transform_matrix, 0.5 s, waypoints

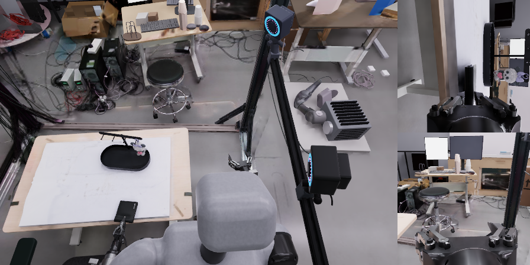R 535 -208 136, 95 15 -27, 16 -99 2, 88. L 242 406 23, 94 -11 -31, 31 -4 95, 17. Camera -107 46 1307, 56 -4 -83, -7 -100 0
right matrix: 0.264 0.165 0.950 0.535 0.061 -0.986 0.154 -0.208 0.963 0.017 -0.270 0.136; gripper: 0.088
left matrix: 0.117 0.306 0.945 0.242 0.993 -0.039 -0.111 0.406 0.003 0.951 -0.309 0.023; gripper: 0.017

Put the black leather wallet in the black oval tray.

left matrix: 0.118 0.307 0.944 0.251 0.993 -0.039 -0.111 0.405 0.003 0.951 -0.310 0.056; gripper: 0.000
